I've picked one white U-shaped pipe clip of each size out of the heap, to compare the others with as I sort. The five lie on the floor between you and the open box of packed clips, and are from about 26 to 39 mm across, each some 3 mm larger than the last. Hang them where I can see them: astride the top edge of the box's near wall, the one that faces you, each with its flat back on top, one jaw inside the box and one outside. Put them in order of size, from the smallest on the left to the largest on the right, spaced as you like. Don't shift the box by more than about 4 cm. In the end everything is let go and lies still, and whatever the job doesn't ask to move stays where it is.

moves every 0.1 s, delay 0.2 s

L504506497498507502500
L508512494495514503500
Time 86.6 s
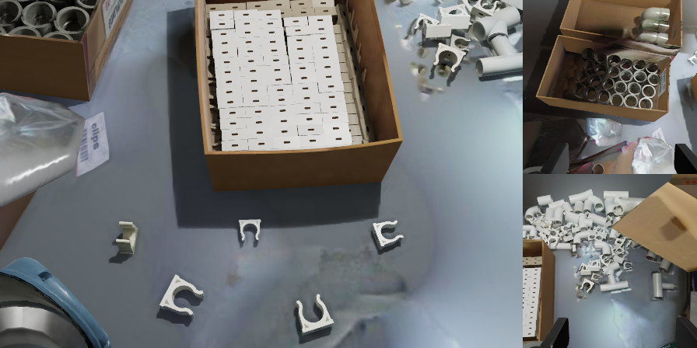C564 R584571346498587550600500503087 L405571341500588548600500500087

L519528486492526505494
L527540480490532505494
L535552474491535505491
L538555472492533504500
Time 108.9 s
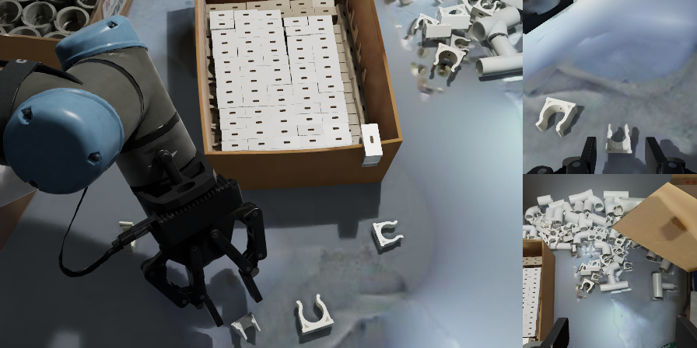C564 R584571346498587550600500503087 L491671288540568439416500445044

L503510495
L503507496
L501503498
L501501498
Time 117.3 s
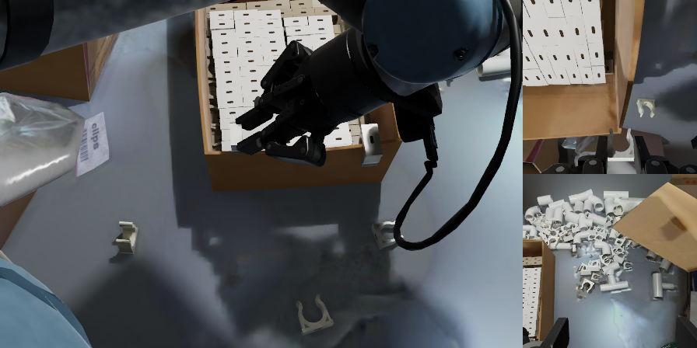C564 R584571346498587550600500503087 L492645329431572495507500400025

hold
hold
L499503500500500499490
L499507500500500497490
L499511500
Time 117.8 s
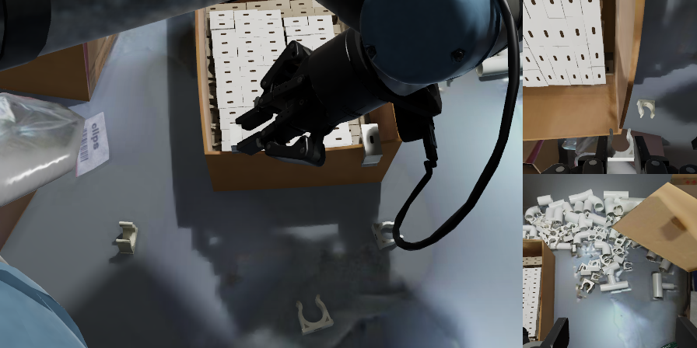C564 R584571346498587550600500503087 L492645329432573495507500400025

L499514500
L500514500
L500514500
L500510500
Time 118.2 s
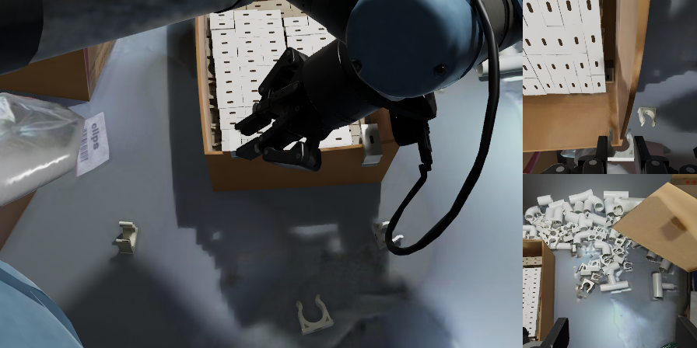C564 R584571346498587550600500503087 L492649329434575495507500400025

L500507499
L500504499
L500502500
L500501500500500500515
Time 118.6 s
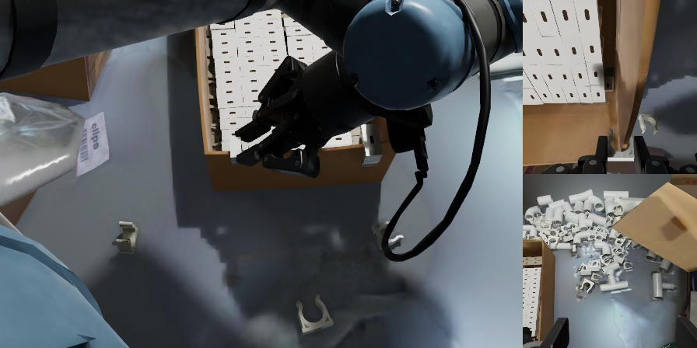C564 R584571346498587550600500503087 L492652329433575495507500400025

L500501500500500500515
L500501500500500500515
L500501500500500500511
hold
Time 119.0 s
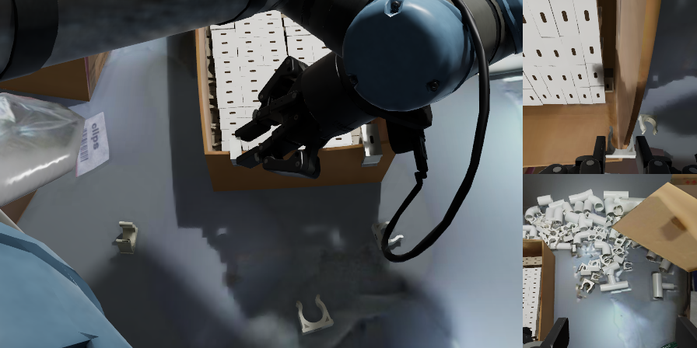C564 R584571346498587550600500503087 L492652329434575495507500400034

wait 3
L504492500
L508483500
L518479488502500491500
L525480475505499482500
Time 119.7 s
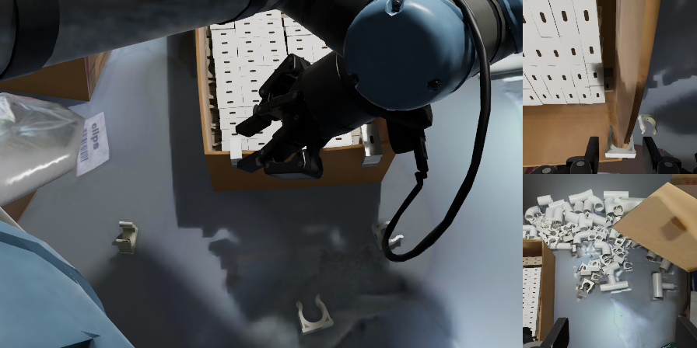C564 R584571346498587550600500503087 L492651329433574495507500400040

L531492468508498471500
L532501472510497467500
L533512477510497463500
L534515479509497463500
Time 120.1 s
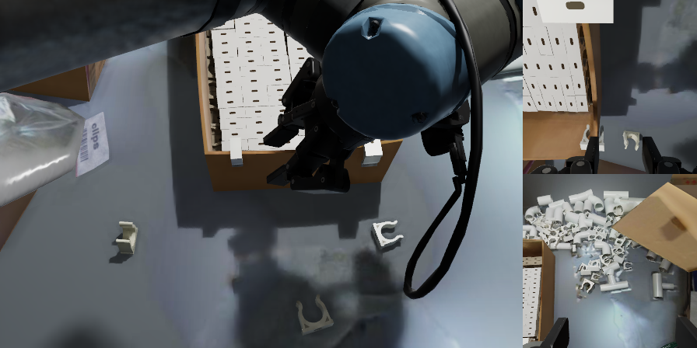C564 R584571346498587550600500503087 L501646321454589500510505401040

L535521482507497462505
L535524484506497462505
L533526489505496463506
L531526492505496464500
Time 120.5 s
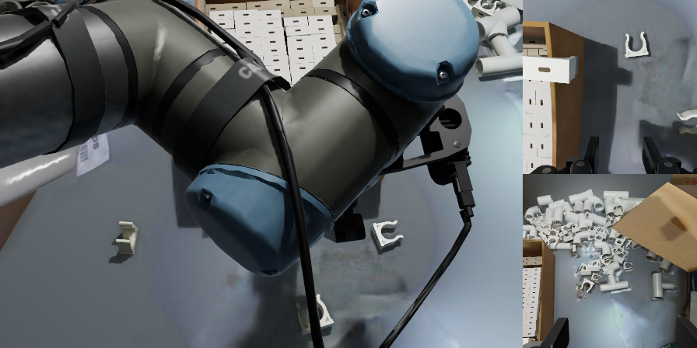C564 R584571346498587550600500503087 L514653314500600510517510402042

L526524497504497466500
L522523500503498468500
L516519503502498473500
L513516504501498476500
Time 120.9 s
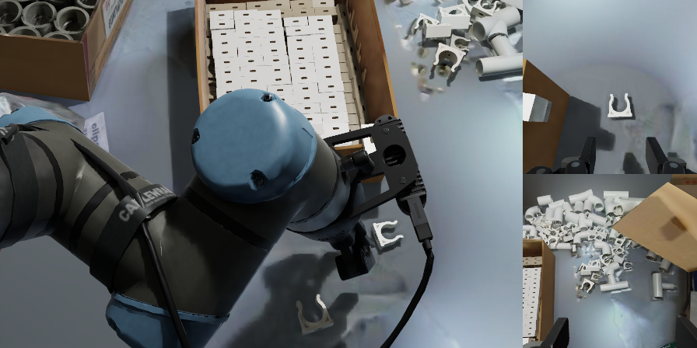C564 R584571346498587550600500503087 L525662311543589517525506403046

L508510505501499483500
L505507504500500489500
L502503502500500495500
hold
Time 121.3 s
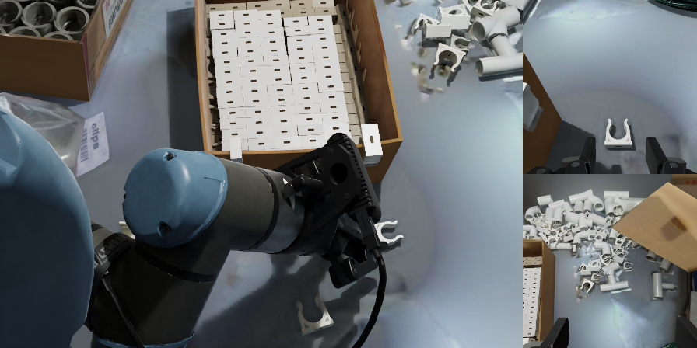C564 R584571346498587550600500503087 L530668313566573520528501404046

hold
hold
hold
L502503501
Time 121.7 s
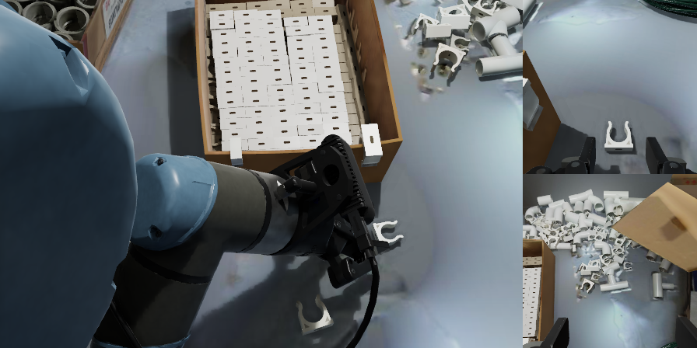C564 R584571346498587550600500503087 L530668313568571519528500404046

L504506502
L506512503
L507514502
L508515502
L508513502
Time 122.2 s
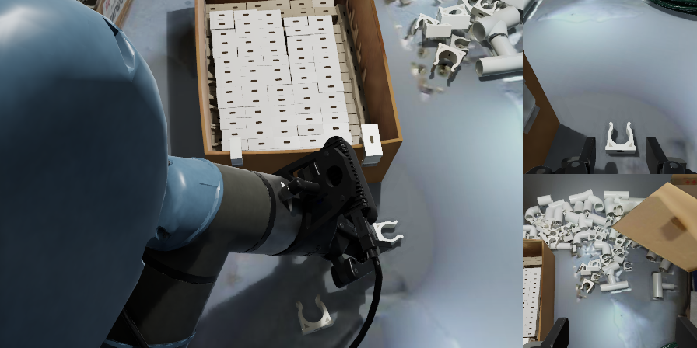C564 R584571346498587550600500503087 L531671314568571520528500404046

L505510502
L503507501
L502503500
hold
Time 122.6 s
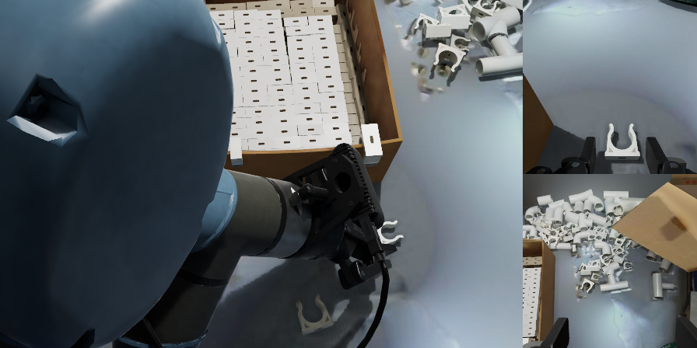C564 R584571346498587550600500503087 L534676314568571520528500404046

L501500500500500500460
L500499500500500500460
L500498500500500500460
L500497500500500500468
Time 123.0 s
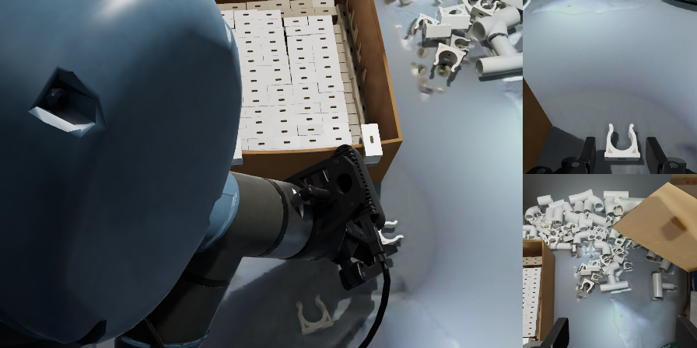C564 R584571346498587550600500503087 L534676314568571519528499404039

L500498500500500500471
L500499500500500500471
L500500499500500500471
hold
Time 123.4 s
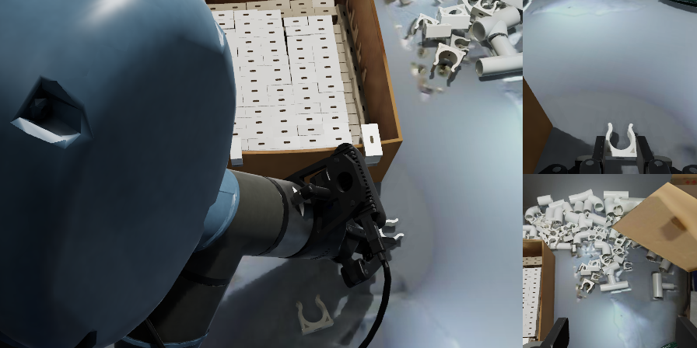C564 R584571346498587550600500503087 L534675314568571519528499404029

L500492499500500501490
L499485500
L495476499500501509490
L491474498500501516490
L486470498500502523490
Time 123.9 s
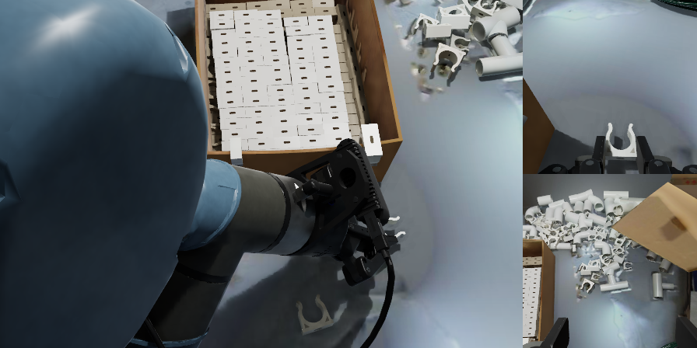C564 R584571346498587550600500503087 L534672314566572519528500404029

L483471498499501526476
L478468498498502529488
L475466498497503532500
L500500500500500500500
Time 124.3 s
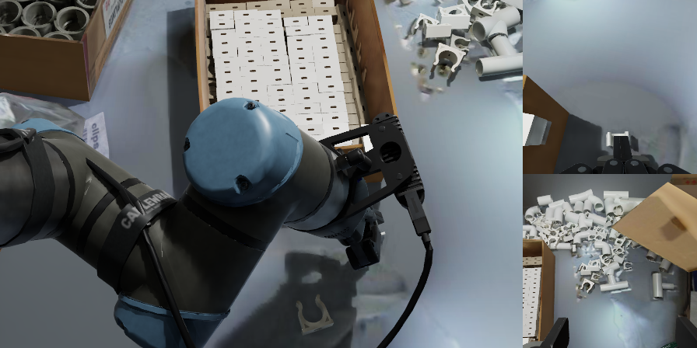C564 R584571346498587550600500503087 L528662313543589517526506404000

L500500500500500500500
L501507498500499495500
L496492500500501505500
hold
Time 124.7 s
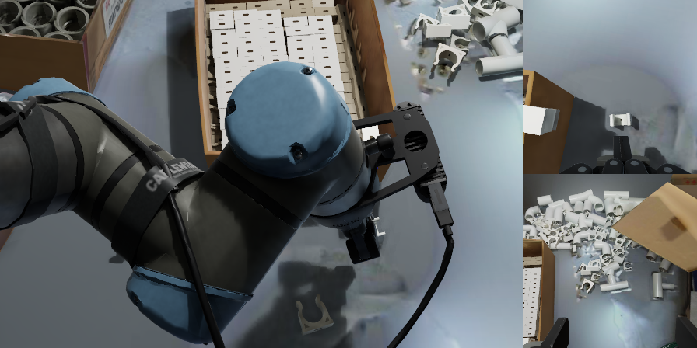C564 R584571346498587550600500503087 L525659313531594515524508403000

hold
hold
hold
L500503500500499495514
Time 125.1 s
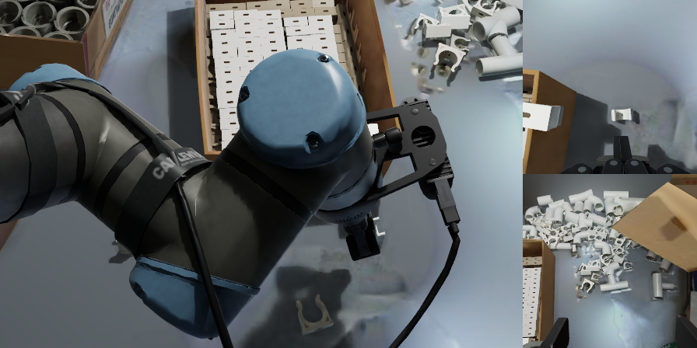C564 R584571346498587550600500503087 L524658313529595515523508403000

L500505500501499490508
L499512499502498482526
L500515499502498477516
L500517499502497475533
